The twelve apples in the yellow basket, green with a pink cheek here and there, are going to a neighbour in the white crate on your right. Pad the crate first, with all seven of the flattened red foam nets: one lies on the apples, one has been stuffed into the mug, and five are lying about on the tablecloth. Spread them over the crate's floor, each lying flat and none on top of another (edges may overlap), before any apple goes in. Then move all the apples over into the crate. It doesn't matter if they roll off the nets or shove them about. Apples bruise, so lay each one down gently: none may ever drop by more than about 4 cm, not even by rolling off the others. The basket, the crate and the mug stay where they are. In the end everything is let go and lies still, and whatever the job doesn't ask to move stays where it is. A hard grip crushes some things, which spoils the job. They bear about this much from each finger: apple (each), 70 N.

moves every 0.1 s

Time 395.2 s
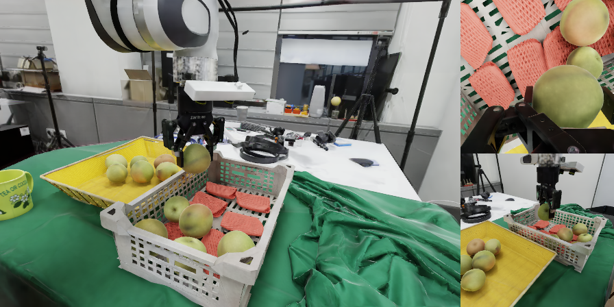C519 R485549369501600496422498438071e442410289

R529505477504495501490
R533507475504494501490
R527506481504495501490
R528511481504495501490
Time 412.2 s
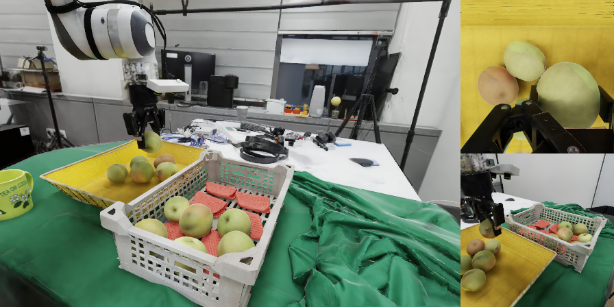C519 R447552407507600495464498407061e440421310

R529488475500493502490
R533490473500493501490
R527491478501494501490
R529491478501494501490
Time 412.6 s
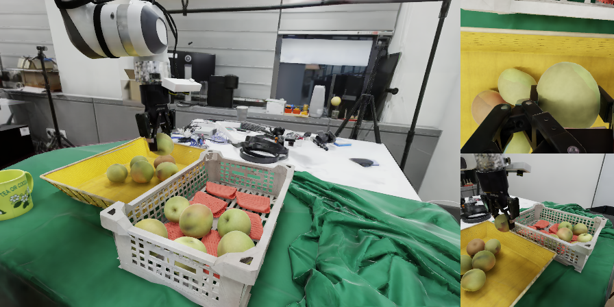C519 R457551400508599493468496405061e442419306

R531492479502493501490
R536492478502493501490
R530493482502494501490
R532493482503494500490
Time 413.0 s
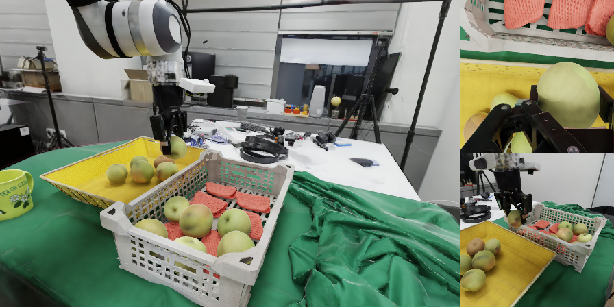C519 R467551393509599492472494404061e444418303

R533493481503493500490
R537493479503492500490
R531493483503493500490
R532494482503493499490
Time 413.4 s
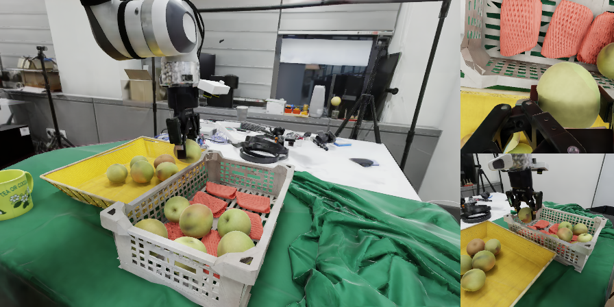C519 R478551388509599492476494403061e446417300

R534495482502493499490
R538496479502492499490
R532496484503493499490
R534499483503493498490
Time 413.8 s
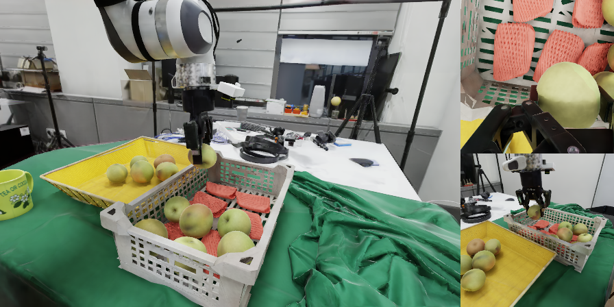C519 R488552382509599491480493402061e448416298

R535501482502492498490
R538503480502491498490
R531502485502492498490
R533506485502492498490
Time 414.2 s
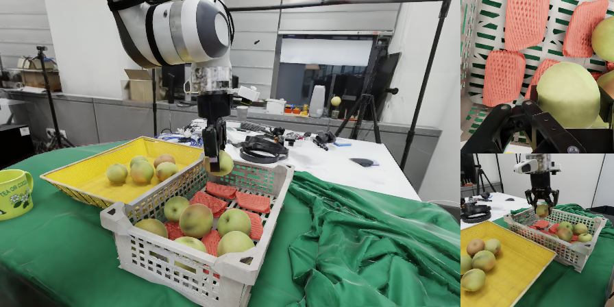C519 R498553375512599491485492401061e451416297

R534510486502492499490
R527510490503492499490
R530515489502492499490
R533519488502492499490
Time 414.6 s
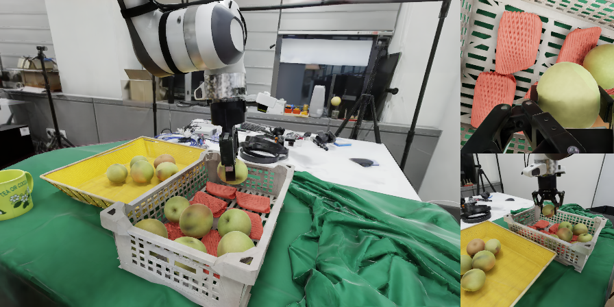C519 R507556370513599490489492401061e454417296

R535524487502491499490
R536526488502491499490
R528521494502492499490
R522520497502494499490
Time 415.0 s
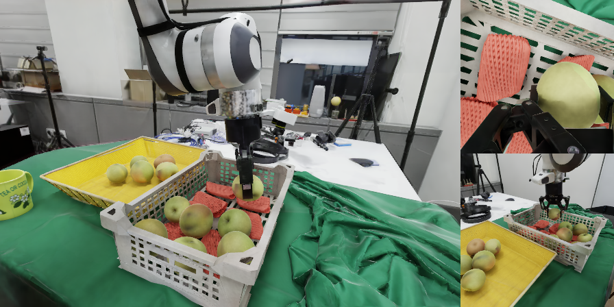C519 R515563363515598490494491401061e459420297

R517518500503494499490
R514516502503495499490
R512515502503495500490
R510513502503496500490
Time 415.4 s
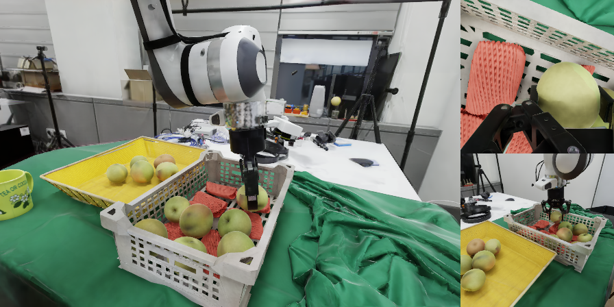C519 R518568361515598490496491401061e461422298

R510511502503496500490
R509510503503497499490
R508509503503497499490
R507509504503497499490
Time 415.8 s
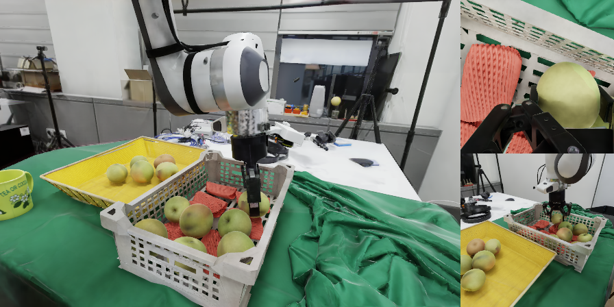C519 R519571360515598491497491400061e463424299

R506510505503497500490
R505508506503498500490
R505506507502498500490
R505505506502498500490
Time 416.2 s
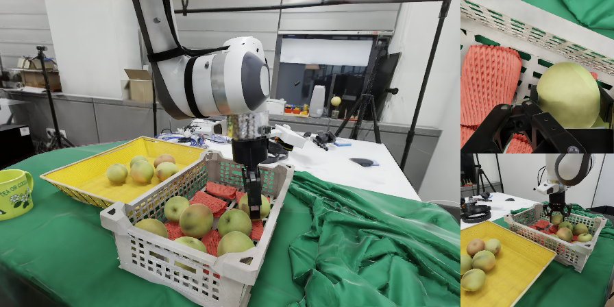C519 R519573360515598491497491400061e464425300

R504504506502498500490
R504504506502498500490
R504503506502498500490
R504503505502498499490
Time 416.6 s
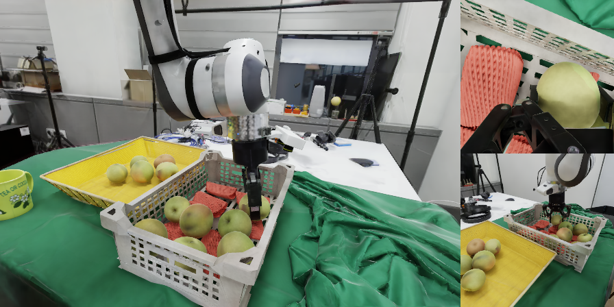C519 R519573361515598491497492400061e464425300

R504501504
R503500502
R502499501
R501498501
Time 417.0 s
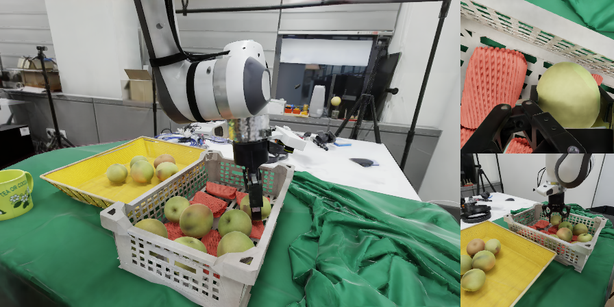C519 R520574362516598493498493400061e465426300

hold
hold
hold
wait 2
R499500499500500500514
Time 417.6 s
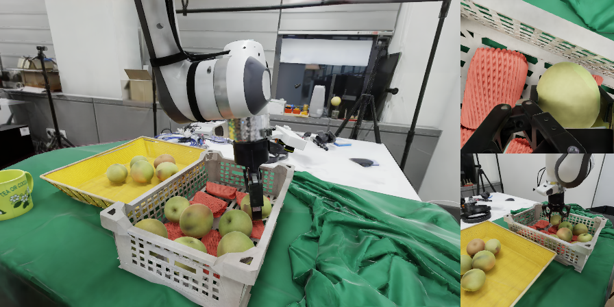C519 R520574362516598493499493400061e465426300

R499500499500500500511
R499499499500500500511
R499500499500500501506
hold
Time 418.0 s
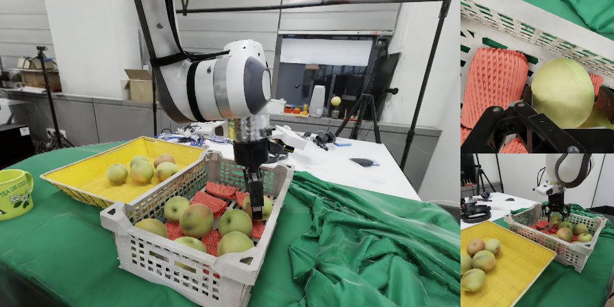C519 R520574362516598493499493400072e465426300

hold
hold
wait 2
R498500500
R498500500
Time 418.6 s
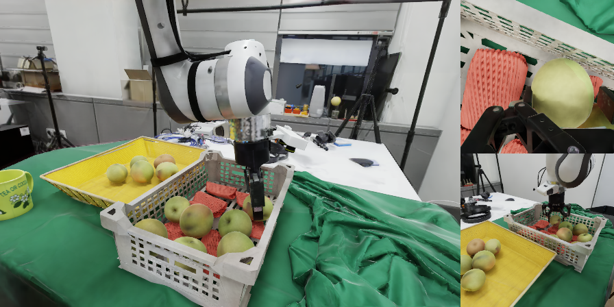C519 R521574362516598493499493400072e465426300

R498488500
R498476500
R489459507500504501500
R480445513500508501500
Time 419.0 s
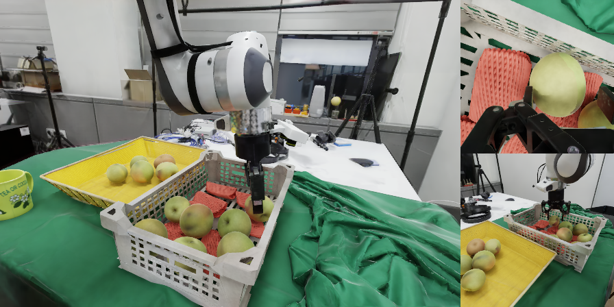C519 R520569364515599494497495400072e463424298

R470447519501510502500
R464454522501512502500
R462464522500513502500
R471479513499511501500
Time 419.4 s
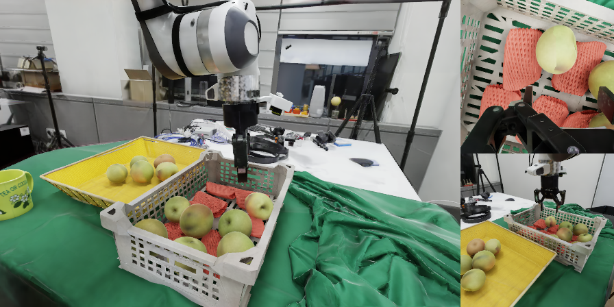C519 R511555372512599495489496401072e456418295

R471485515500511501504
R470488518500511501500
R466487523500512502500
R473488518500510501500
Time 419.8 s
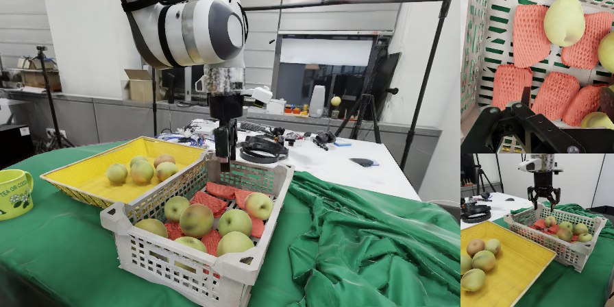C519 R502553377510599496481497402076e453417296

R472489522500510501500
R471490524500511501500
R466491528500512501500
R474493522499509501500
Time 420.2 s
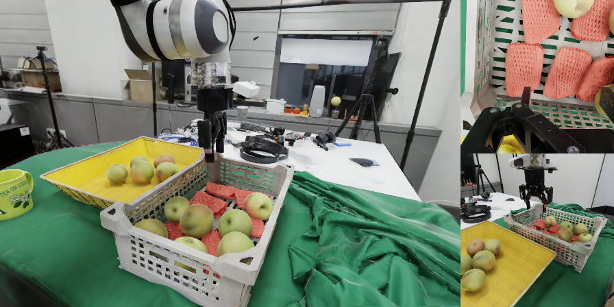C519 R494550384508600496474499403076e450417298

R472496524499509501500
R471498526500510501500
R467500530500512501500
R474502524499509501500
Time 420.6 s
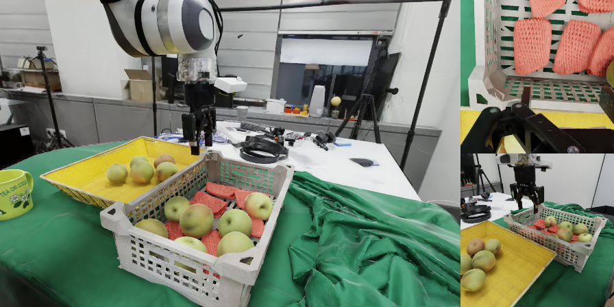C519 R485549391507600497468499405076e448417300

R473505526499510502500
R472507529500511502500
R468509533500512502500
R475508526499509502500
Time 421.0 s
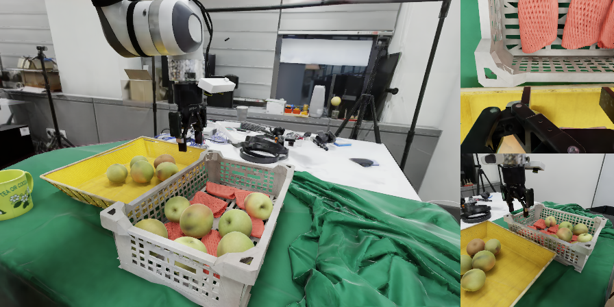C519 R476550398506600498461500408076e447419304

R474511527499510502506
R473514528500511502506
R469517532500513502505
R475515526500511502500
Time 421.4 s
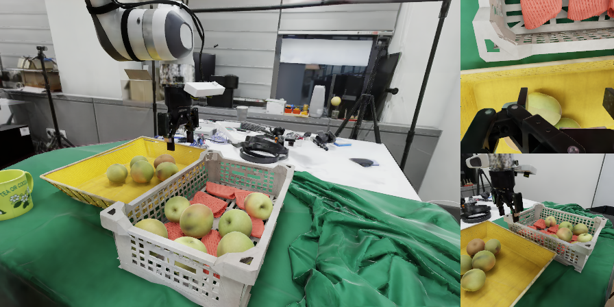C519 R468553405503600498454500411082e447422308

R476519526500511502500
R479521525500511502500
R480522525501511501500
R481522524501510501500
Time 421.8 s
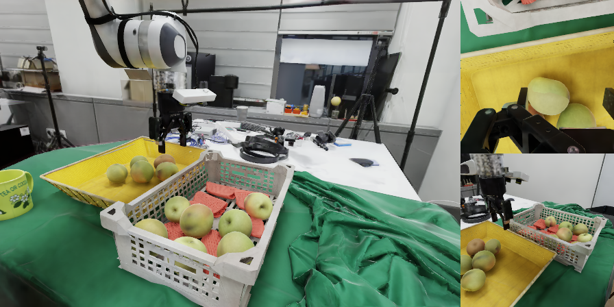C519 R461557410501600498448499415082e447426313

R485518522501509501500
R489517519501508500500
R493515517501508500500
R495514515501507500500
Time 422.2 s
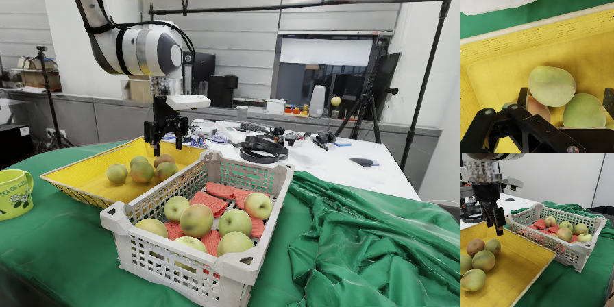C519 R457561413499600498443498418082e447429316

R496514513501506499500
R496513512501506499500
R496513512501506499500
R496512512501506499500
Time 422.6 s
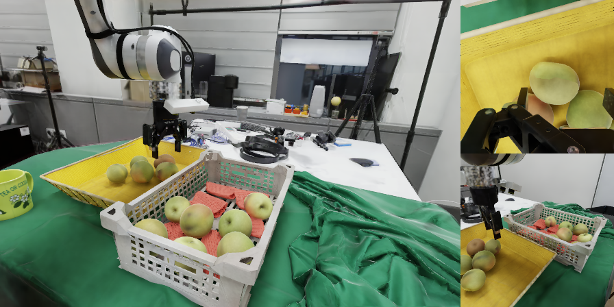C519 R456563415499600499441498419082e447431318

R497511511501505499500
R499509509501504499500
R500507508501504499500
R501506507501504499500
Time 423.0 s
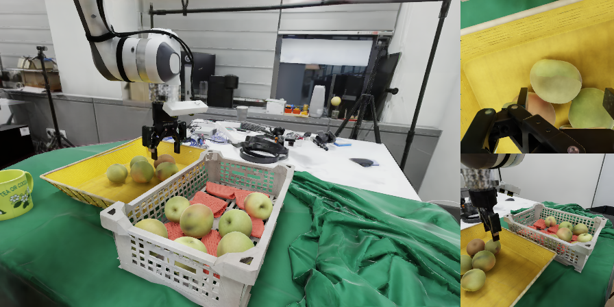C519 R455565415498600499440498420082e447432319

R501505507501504498500
R501505507501503498500
R500504506
R499503504
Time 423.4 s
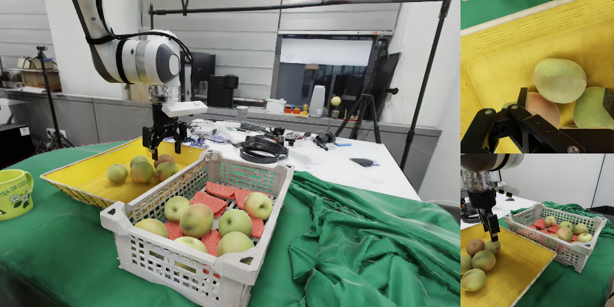C519 R455566417500600500439500421082e446432320

R500502502
hold
hold
hold
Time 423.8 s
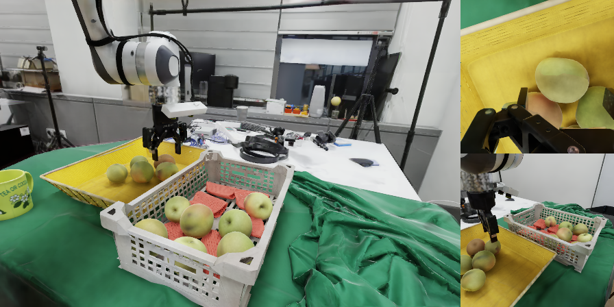C519 R455566417500600500438500422082e445433321

hold
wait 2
R499508497500500500506
R499516496500500500506
R499523496500500500505
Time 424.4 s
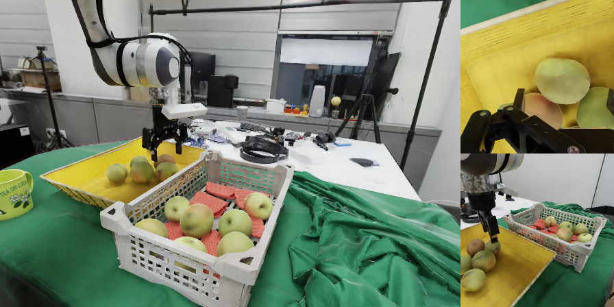C519 R455568417500600500438500422088e446434321

R500526495
R500524496
R500517497
R501512498
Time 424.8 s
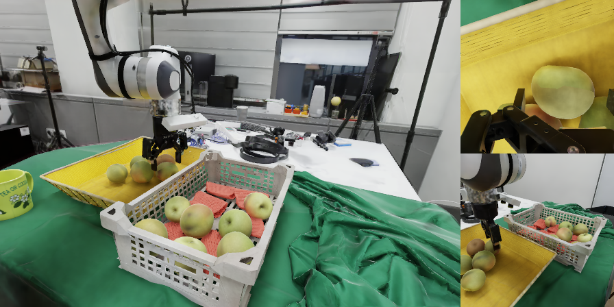C519 R455575416499600500437499422087e447437323

R501509499
R502509500
R502510500
R502511500
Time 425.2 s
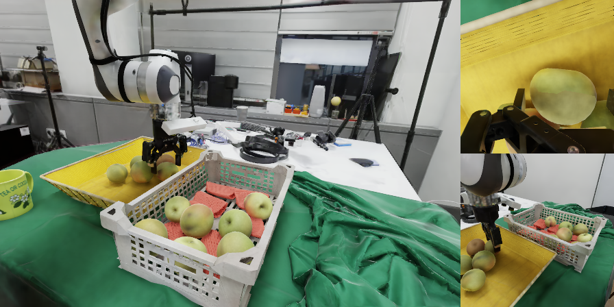C519 R454577416498600500437499422087e447438324

R502510501
R502507501
R502504501
R502502501
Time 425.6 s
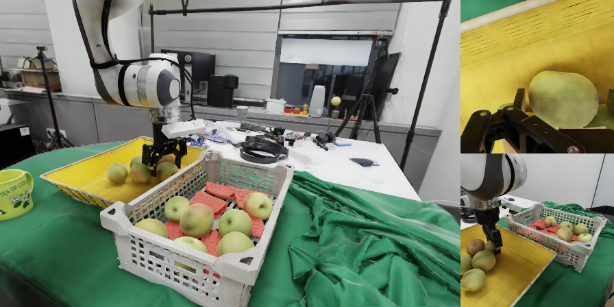C519 R454579416498600500437499422087e447439325

R503501501
R503501501
R502501501
hold
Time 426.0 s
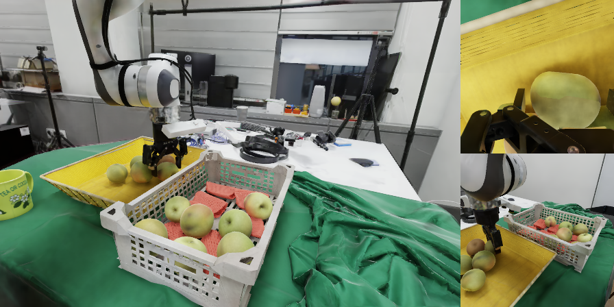C519 R455579416500600500438500422087e447439325

hold
hold
hold
hold
hold
